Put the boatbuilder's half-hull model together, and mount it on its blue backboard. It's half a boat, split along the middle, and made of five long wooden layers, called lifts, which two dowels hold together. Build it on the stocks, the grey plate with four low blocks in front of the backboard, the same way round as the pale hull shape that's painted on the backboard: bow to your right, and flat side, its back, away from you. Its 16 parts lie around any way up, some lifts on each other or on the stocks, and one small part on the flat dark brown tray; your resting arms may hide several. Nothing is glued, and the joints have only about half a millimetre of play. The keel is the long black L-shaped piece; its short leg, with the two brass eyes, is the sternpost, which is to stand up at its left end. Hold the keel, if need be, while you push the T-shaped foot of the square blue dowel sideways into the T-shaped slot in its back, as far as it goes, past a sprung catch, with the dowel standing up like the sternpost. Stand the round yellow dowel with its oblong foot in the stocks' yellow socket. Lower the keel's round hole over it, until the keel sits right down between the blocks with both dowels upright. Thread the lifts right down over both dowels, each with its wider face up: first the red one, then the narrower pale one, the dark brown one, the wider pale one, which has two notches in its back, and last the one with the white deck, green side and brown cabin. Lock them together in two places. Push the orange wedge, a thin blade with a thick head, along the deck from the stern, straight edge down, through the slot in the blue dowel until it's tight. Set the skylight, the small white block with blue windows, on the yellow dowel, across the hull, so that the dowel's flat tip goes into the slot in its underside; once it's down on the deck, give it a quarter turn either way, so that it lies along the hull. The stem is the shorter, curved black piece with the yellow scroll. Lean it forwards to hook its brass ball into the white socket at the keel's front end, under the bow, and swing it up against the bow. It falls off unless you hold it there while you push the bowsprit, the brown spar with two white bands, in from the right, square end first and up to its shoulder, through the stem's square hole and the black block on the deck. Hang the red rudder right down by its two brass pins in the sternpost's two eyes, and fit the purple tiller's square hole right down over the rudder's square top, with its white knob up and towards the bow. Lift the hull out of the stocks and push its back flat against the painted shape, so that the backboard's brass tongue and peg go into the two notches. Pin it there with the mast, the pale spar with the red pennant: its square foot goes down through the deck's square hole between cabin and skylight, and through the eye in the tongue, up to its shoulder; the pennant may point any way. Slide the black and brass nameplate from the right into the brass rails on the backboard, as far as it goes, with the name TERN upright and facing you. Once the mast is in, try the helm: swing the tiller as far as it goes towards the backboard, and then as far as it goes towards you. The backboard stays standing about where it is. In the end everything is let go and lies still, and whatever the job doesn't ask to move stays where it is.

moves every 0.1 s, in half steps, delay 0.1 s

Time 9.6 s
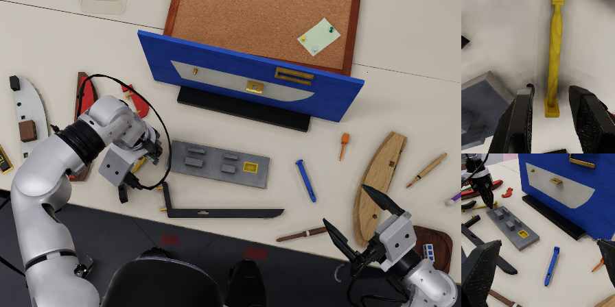C574 R543700283437520575577500564082e549697209 L459737315507599508422500562028e432673286

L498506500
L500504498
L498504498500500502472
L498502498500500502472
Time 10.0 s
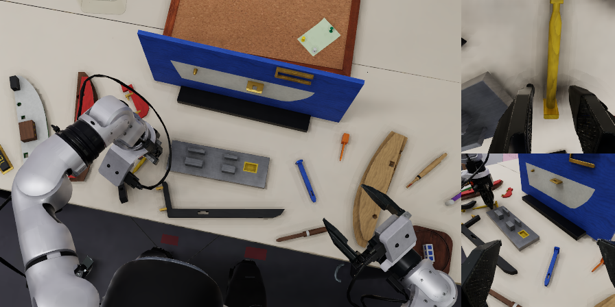C574 R543700283437520575577500564082e549697209 L459738315506600508422500562021e432674286

L500502500500500502486
L502500500500500500494
L502500500500500500494
L502500500500500500494
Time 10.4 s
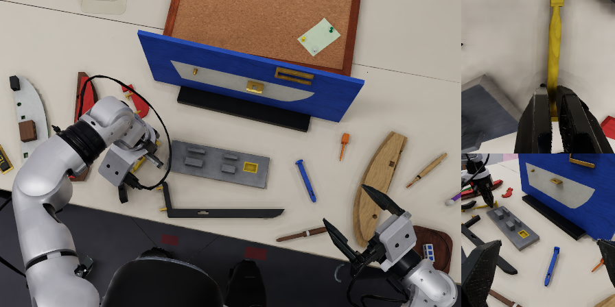C574 R543700283437520575577500564082e549697209 L459738315505600508422499562006e432674286

hold
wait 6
R493500504506496491460 L500494498
R487498505513492483460 L500486498
R477498509520484471460 L503476493497496495494
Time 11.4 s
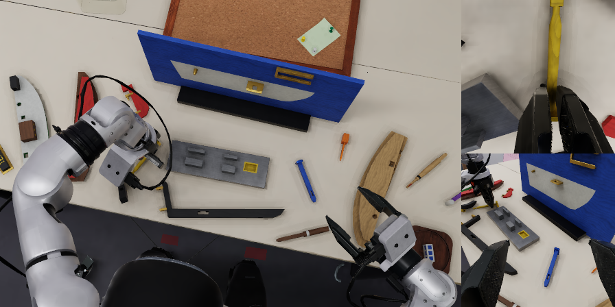C574 R542700283436520575576498565058e549697210 L459738315505600508421499562006e432674286

R472498512525480466474 L504468489494492493494
R460498515533472454487 L511456485491486488494
R452502514539468445500 L517448482490484484494
R448502513544464437500 L529458475481470469494
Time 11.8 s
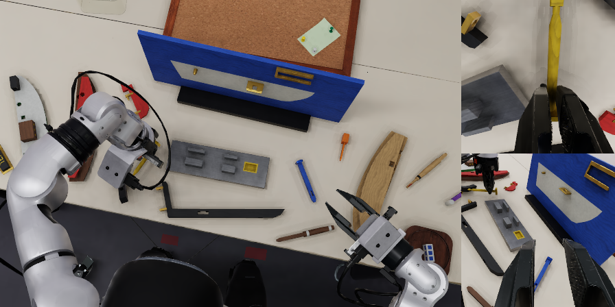C574 R537699285432522570564471571024e549698212 L460733313509599505418505557006e430672285

R446504514544462437500e509498525 L540468469473456459494
R448506513544462437500e512494526 L550474467463446453494e475498487
R448506513546462439500 L549470473461442453494e472498485
R452506514547462441500 L548472473457442454494
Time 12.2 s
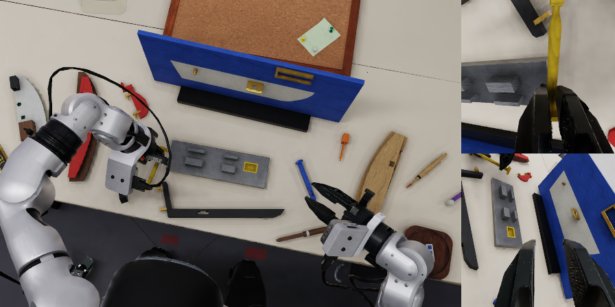C574 R528699288427530561530434569024e550699217 L466728308530595493410531532006e426672283

R454504514547462441500 L548470475455442454494
R457506511545462441500 L546470478452444459494
R457508509545460441500 L549468479450446459494
R457508509545458441500 L548472484447446462494
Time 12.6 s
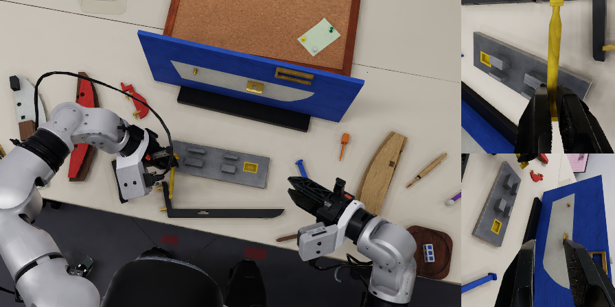C574 R521698291426540554488413548024e551699225 L474724303556581485417555489006e422673280

R459508511543458444500e508484549 L546476484444446467494
R461510510543456444500e508482549 L547476488440448470494
R463510510543456444500 L545476490439448472494
R463510510543456444500 L546476494437450473494
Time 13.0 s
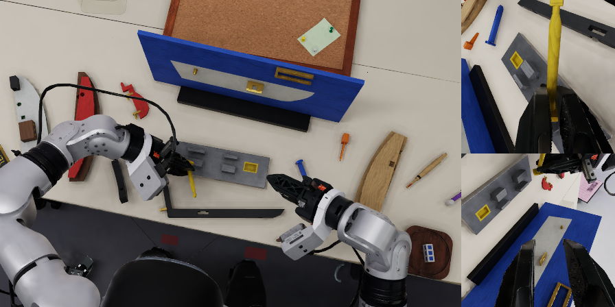C574 R514698292428551547450415515024e552696233 L481720301576563482439558446006e419676278

R465510509543456444500 L550476493437452473494
R467510509544456446500 L549476498435452473494
R468510511544456446500 L548474496435456471494
R470508511544456446500 L540476496439462474494
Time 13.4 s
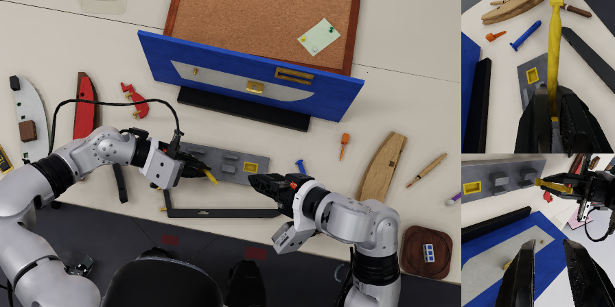C574 R507698294434561544426437476024e550694243 L489717300589544486467538414006e419679277

R470508511543454444500 L534478495446466477494
R473506510540458448500 L524482497460476484494
R477506509536462456500 L520484498471482488494
R486504509526474468500 L512488499486492493494e498512492
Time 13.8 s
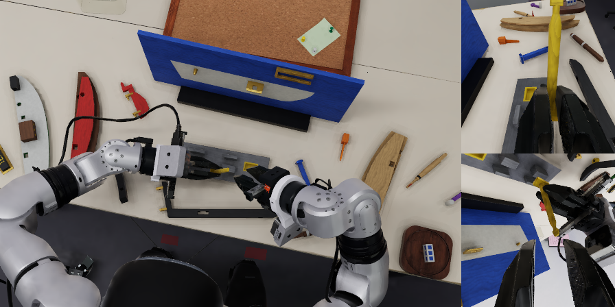C574 R502698295441568543423470443024e548691252 L494715299595530492488513402006e419681276

R494504511521482473500 L507492496493496495494e496510493
R495502507511490485500 L504490499
R499500506506496491500 L502492498
R497498505 L500494498
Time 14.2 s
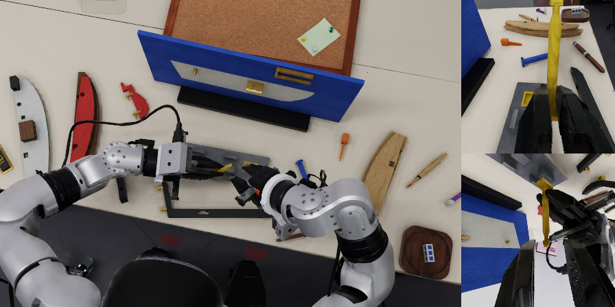C574 R500699296446571544427486433024e549687254 L496714300596528494492507401006e419683275

R497494507 L502494498
R498492509
R498492509
R499496506
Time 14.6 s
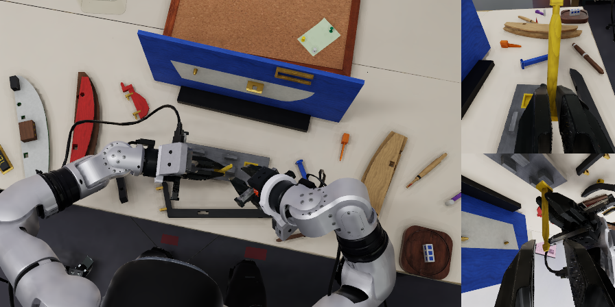C574 R500699296446572544427487432024e549687254 L496713299596527494491508401006e418682275

R499498504
hold
hold
hold
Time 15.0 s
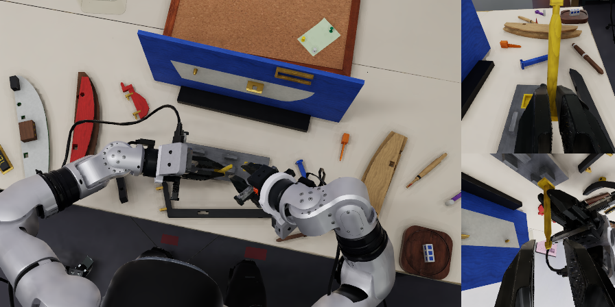C574 R500699296446572545427487433024e549687254 L496713299596527494491508401006e418682275

hold
R493512506
R488520511
R488526511498502500500
R497520507
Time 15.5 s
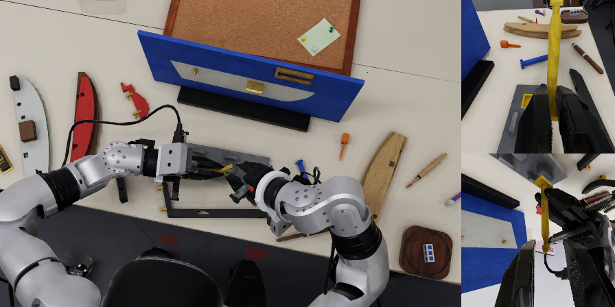C574 R498700298445571545427487433024e547688255 L496713299596527494491508401006e418682275

R495518505
R495516505
R493518506e503500497
R497516505e509494494
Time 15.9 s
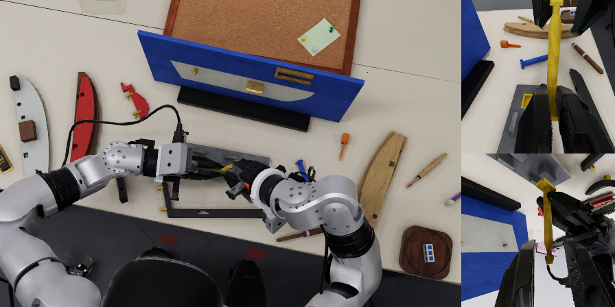C574 R497702299446571545427486433024e545690256 L496713299596527494491508401006e418682275

R495514505
R489512506
R493510506
R496508501e509492496
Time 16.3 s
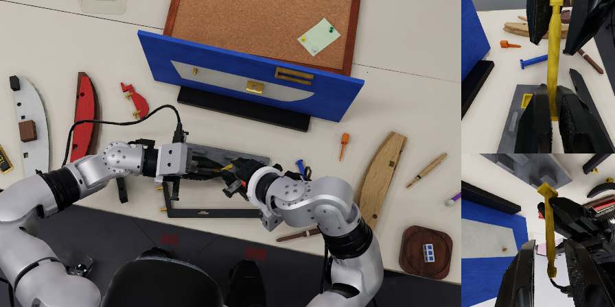C574 R496704300446571545427486433024e546690255 L496713299596527494491508401006e418682275

R502506500e515490493
hold
R496500499
R498500498500498500476
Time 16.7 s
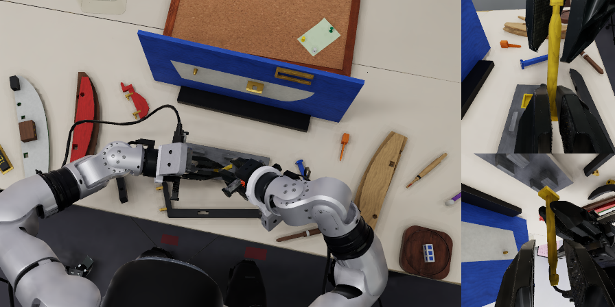C574 R495706300446572544426486434024e547689255 L496713299596527494491508401006e418682275

R502500500500500500476
R502500498500500500489
R502500500500500500494
R502500500500500500494
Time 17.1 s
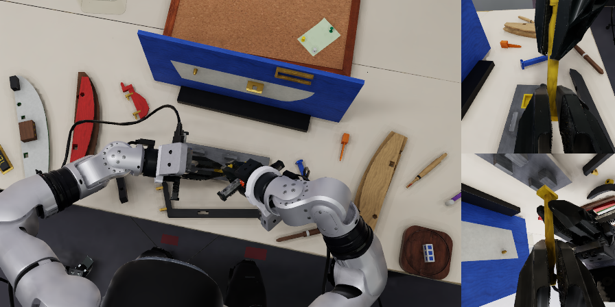C574 R495705300446572544427486433007e547689255 L496713299596527494491508401006e418682275

R502500500500500500494
hold
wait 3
L498502502500500500514
L498502502500500500514
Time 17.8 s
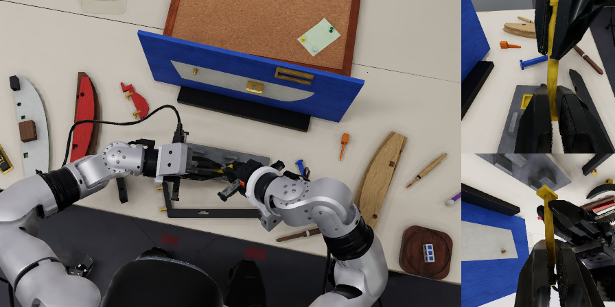C574 R495705300446572544427486433007e547689255 L496713299596527494491508401007e418682275

L498500502500500500510
hold
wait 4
L494496499
L486494501
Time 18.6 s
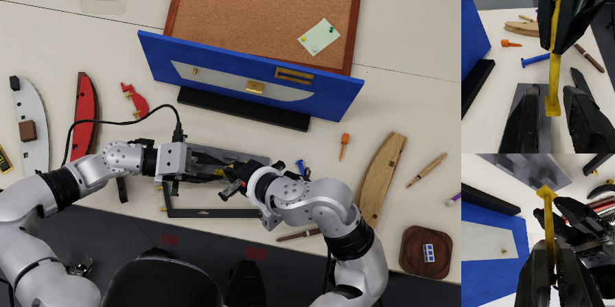C574 R496705300446572544427486433007e547689255 L495714299596528494491508401019e418682275

L476492501
L471492500
L474490502
L480490500
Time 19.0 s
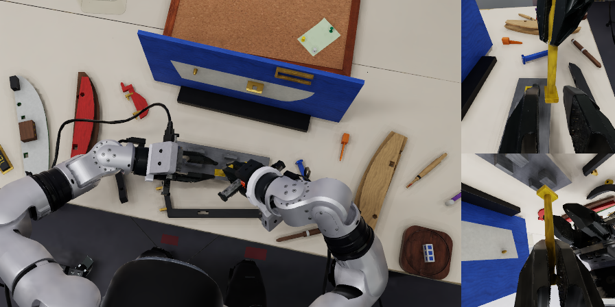C574 R496705300446572544427486433007e547689255 L491713300596528494491509401019e416681274

L484492501
L484494501
L484494501
L482494504
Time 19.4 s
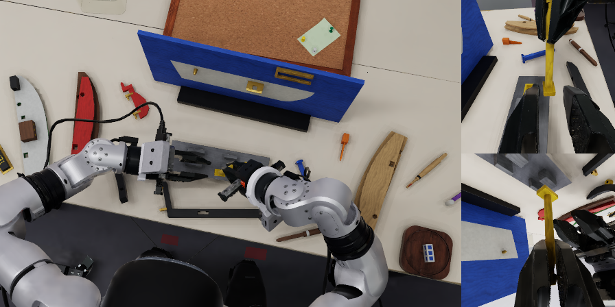C574 R495705300446572544427486433007e547689255 L489712300596528493490509401019e415680273

L484494503
L490496502
L494498501
L497500503
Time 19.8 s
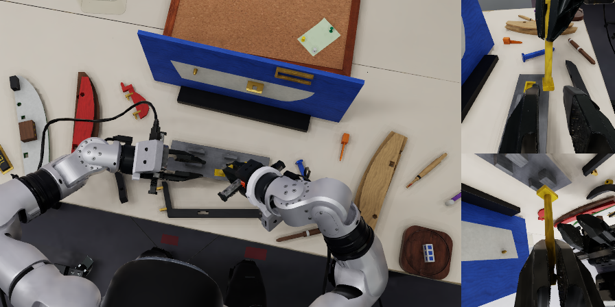C574 R495705300446572544427486433007e547689255 L487711300596528493490509401019e414679272

L497498503
hold
hold
hold
hold
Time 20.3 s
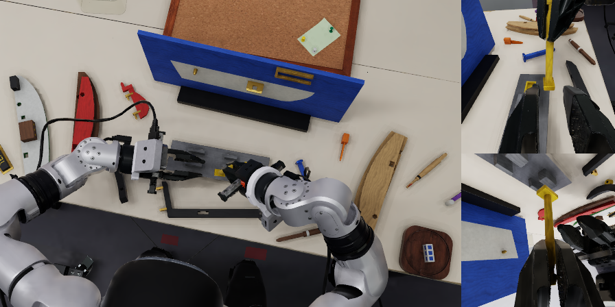C574 R495705300446572544427486433007e547689255 L486711300596527494491509401019e413679272

hold
R510512510496504493494 L499510515499494504540
R522522518494508483494 L500520531496490511540
R537534529490512473494 L501534551494484518540
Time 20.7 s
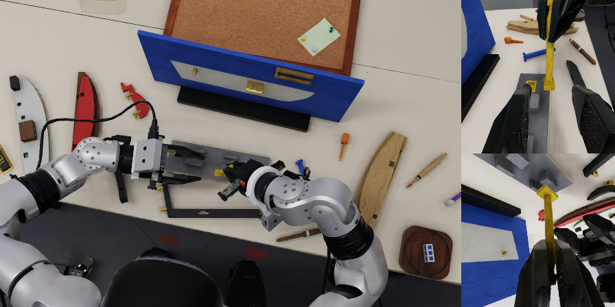C574 R496706301448573544426487434007e547688255 L486711301596528495492508401042e414679272

R546540533487514468494e506460519 L501540561492480522529
R546548533487514470494e507464515 L499550570489476527517
R538552527489512476494 L497554574490474531506
R526548517492508483494 L495546562491476526500
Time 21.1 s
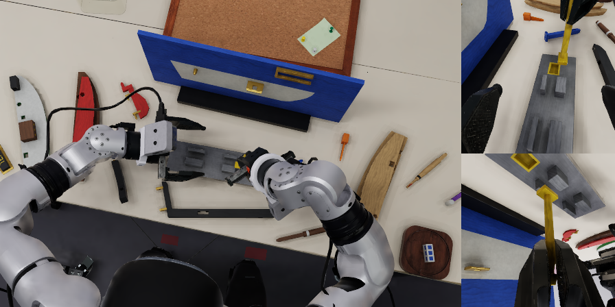C574 R503713306465583542420496440007e547683258 L487718311592540504503503400081e418680276

R521536514495506487494 L496536548494482520500
R512518510499504494494e504488501 L496520528496490511500
R508508507e506486501 L501508514499496504500
R503498503 L499502506
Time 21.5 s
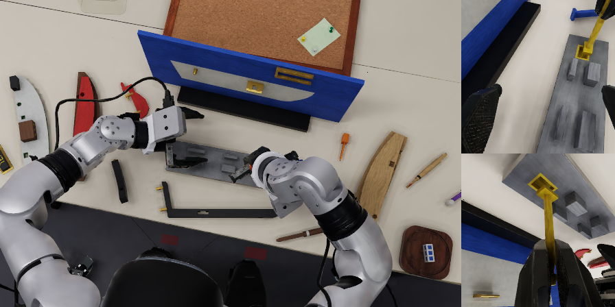C574 R507720308472587541418500443007e547683259 L486723318586550510512500401081e422680279

R494496501 L503500503
R498494502 L504498501
R498492502 L504498501
R498494502
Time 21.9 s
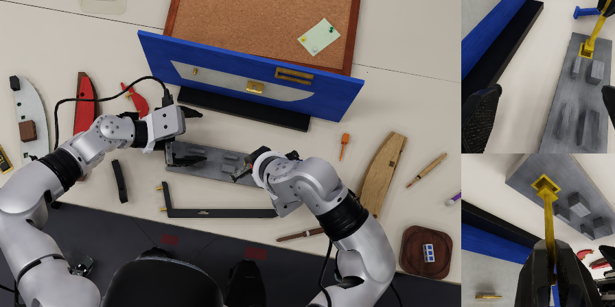C574 R507720308472587541418500443007e547682259 L486723318586550511512500401081e422680279

hold
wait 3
R502502502500500498494
R504506501
R504510501
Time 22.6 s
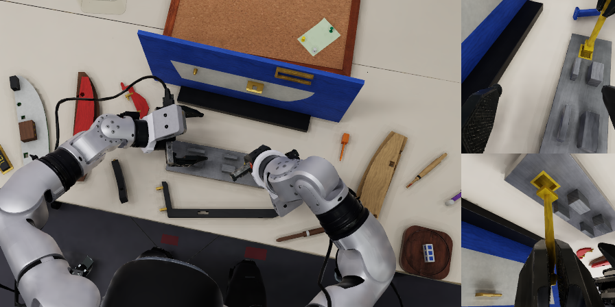C574 R506720308472587541418500443007e547682259 L486723318586550511512500401081e422680279

R504514501
R504512501e506492499
R504508499e506492499
R502506498
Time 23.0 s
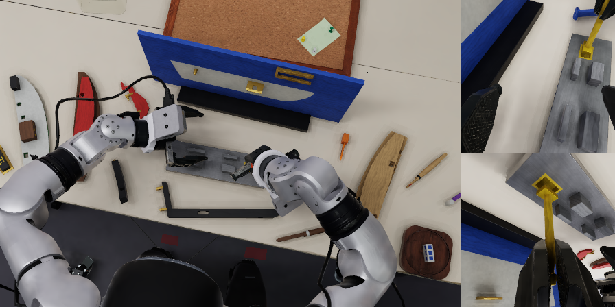C574 R507721309473587541417501444007e547681259 L486723318586550511512501401081e422680279

R495504497
R498502498
hold
hold
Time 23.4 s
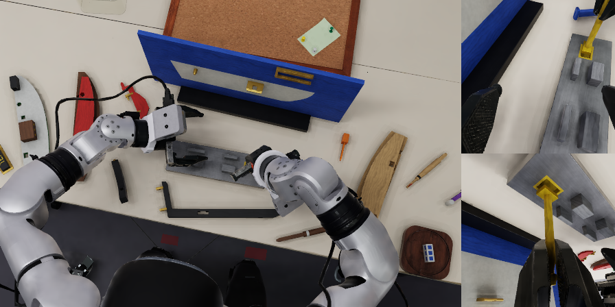C574 R507721308473587541418500443007e548681259 L486723318586550511512501401081e422680279

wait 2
R500502500
hold
R500504500
R500508500
R500510500
R500510500
R500508500e502492500
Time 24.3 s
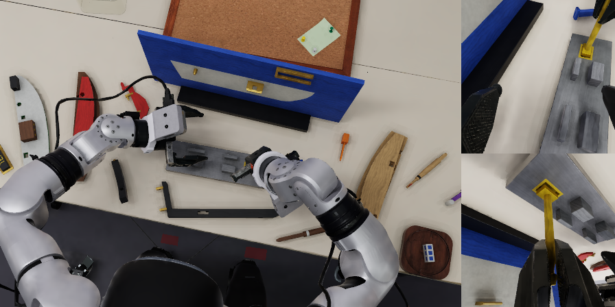C574 R507722308473587540418500443007e548681259 L486723318586550511512501401081e422680279

R500508500e504492501
R500508500
R498508500
R500504500
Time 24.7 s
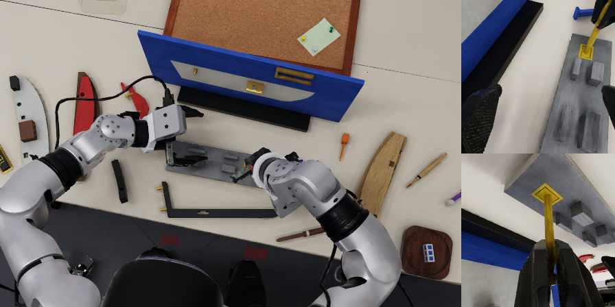C574 R507723308472587540418500443007e548680258 L486723318586550511512501401081e422680279

R500500500
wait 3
R498500500500500500514
R498500498500500500513
R500500498500500500510
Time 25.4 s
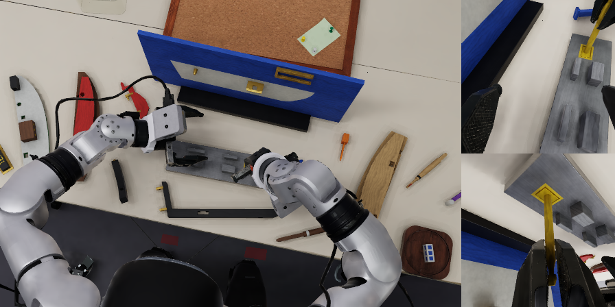C574 R507724308472587541418500443013e548680258 L486723318586550511512501401081e422680279

hold
hold
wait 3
R502494498
R503488495
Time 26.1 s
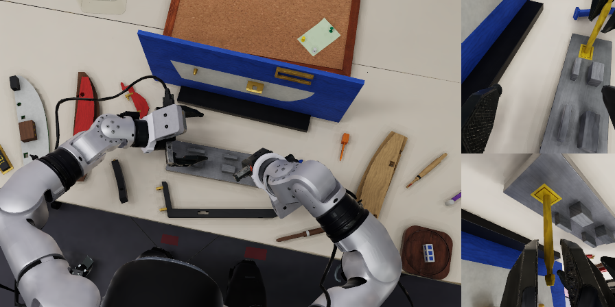C574 R507723308472587540418500443019e549680258 L486723318586550511512501401081e422680279

R508476488
R511466485
R511462483
R507464484
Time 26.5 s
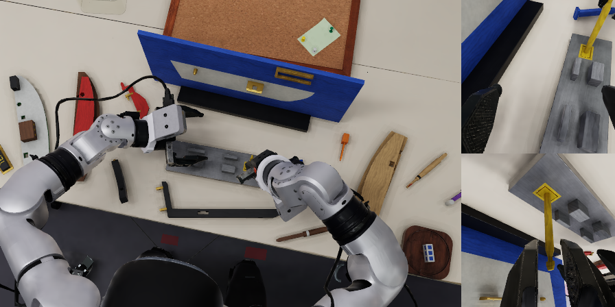C574 R509720306473587540417500444019e550679257 L486723318586550511512501401081e422680279

R502478491
R499488496
hold
hold
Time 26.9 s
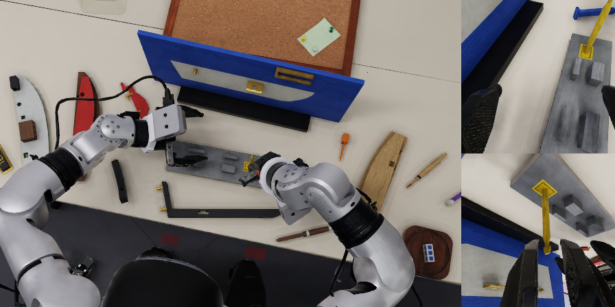C574 R509716304472587540418500443019e552677256 L486723318586550511512501401081e422680279

hold
hold
hold
hold
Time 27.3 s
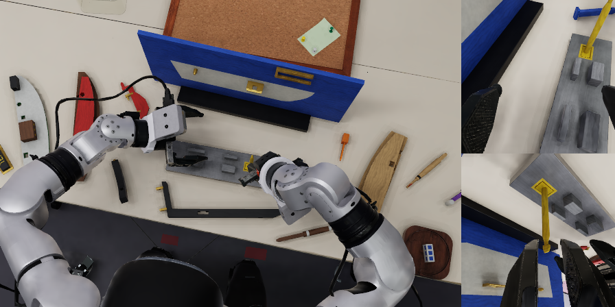C574 R509716304472587540418500443019e552677256 L486723318586550511512501401081e422680278

hold
R503502495496508509509 L483492496501498496500
R504506491493516516509 L463482491502494491500
R505508487489526527505 L443468483503492485500
R503508485487530534500 L437456481504490479500
R510506481483544543500 L414442471505484474500
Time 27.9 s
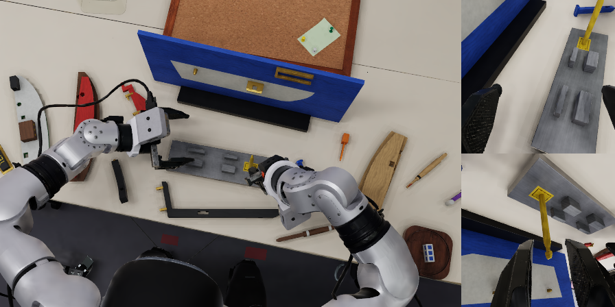C574 R511717302468586539413489452027e553678253 L478721317587547515516501401081e416678274

R513504483480554549500 L398428464506482470500
R514502487476562552500 L395416457508480470500
R515500493476564552500 L394410461512476469500
R518502498476564550500 L405416465513476473500
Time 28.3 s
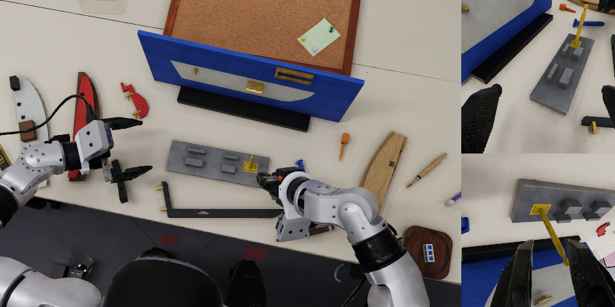C574 R514720299459582540409461486027e557681244 L458712311589535527529500404081e405670262

R521504502478566550500 L416426471511478477500
R519506504478566550500 L438444478509484484500
R522506506478568550500 L452462484506486489500
R520506506478566552500 L472482492503490493500
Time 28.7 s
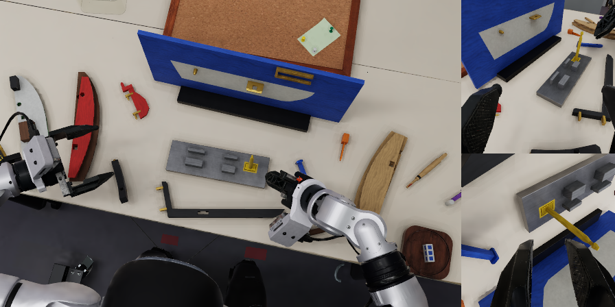C574 R518722298453576545426438527027e558684236 L445700305589523539540502408081e403661255

R521510504476566552500 L483494496500494498500
R521508504476566552500 L491502498
R518510500476564552500 L491504496
R520508500474564551500 L491506496
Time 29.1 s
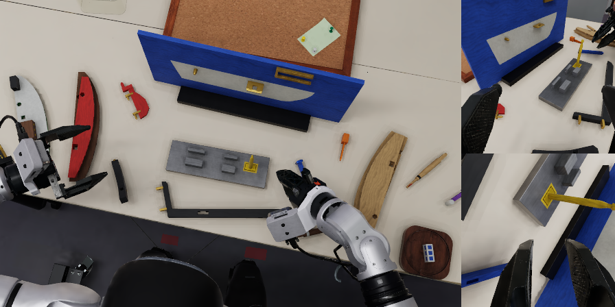C574 R522724298451568554465428559027e558688229 L444698305589519541542502409081e403659254

R522510495472564551500 L491506498
R523508495472564549500 L493504497
R523512491472564549500 L496504499
R525512493472564549500
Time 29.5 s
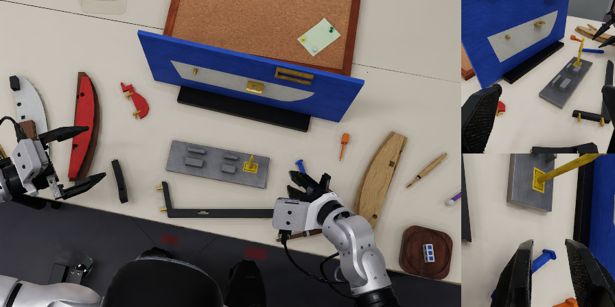C574 R526726298454564562512435575027e556692223 L443698305589520542542501409081e403659254

R525514491470564549500
R529512492471566547500
R529514490471566547500
R530516489471566547500
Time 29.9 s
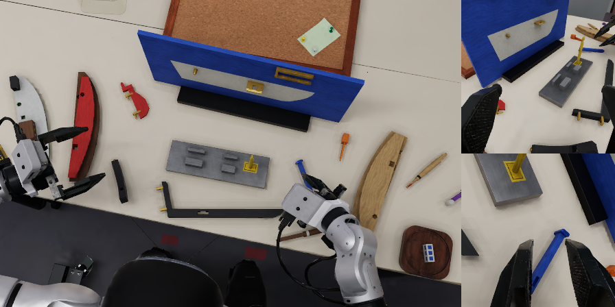C574 R530728297461562568558459570027e552696220 L443699305588521542543501410081e403659254

R532518487472566549500
R527520484472556543500
R522522479475548538500
R514518481481534527500
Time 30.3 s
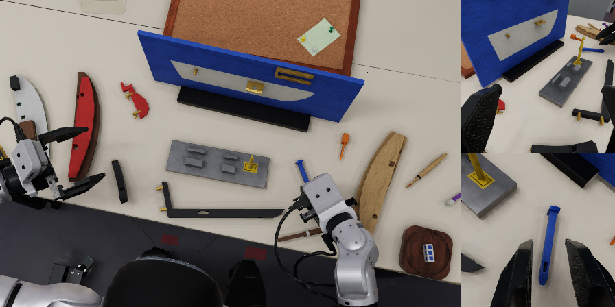C574 R535730296470563572587489547027e548701220 L443699305588521542543501410081e403659254

R509512486486524519500
R503510487491512508500
R498508490495504503500
R496506493
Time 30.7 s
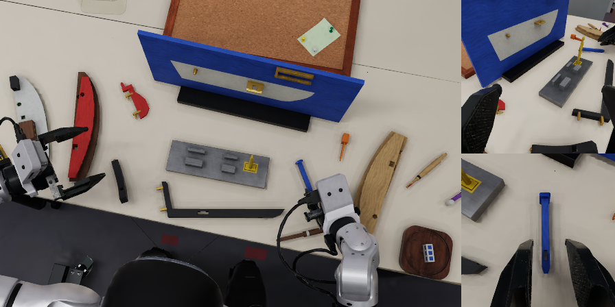C574 R537731295473564572594501535027e545704221 L443699305588521542543501410081e403659254

R494506493
R494506493
R494506493
R497506495
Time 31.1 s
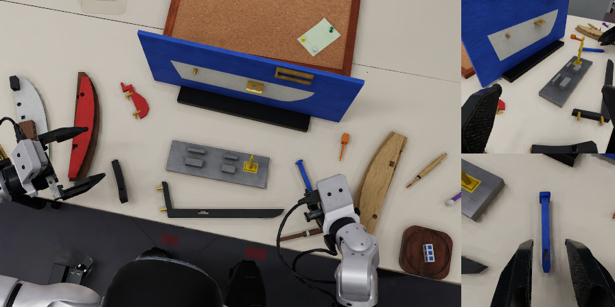C574 R536731295473565571594502534027e545704221 L443699305588521542543501410081e403659254

R497504497
hold
hold
hold
